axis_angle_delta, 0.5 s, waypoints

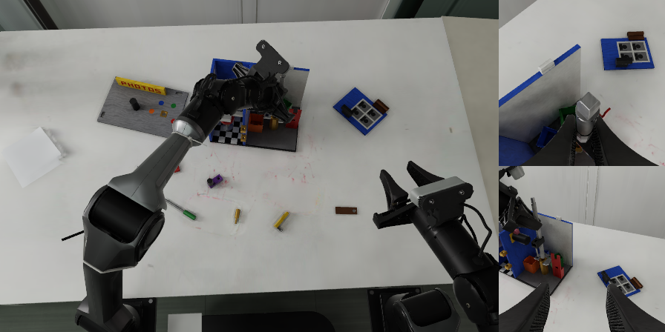R 222 -231 307, 89 26 -37, 28 -96 0, 44. L 455 -46 200, 45 -55 -70, -78 -63 0, 12. Camera 4 38 957, 35 -2 -94, -3 -100 1

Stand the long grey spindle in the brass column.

right position: 0.0 0.0 0.0; rotation: 0.33 -0.90 -0.29 0.1; gripper: 4.5
left position: 0.2 0.3 -0.6; rotation: -0.02 -0.91 -0.42 0.1; gripper: 0.0
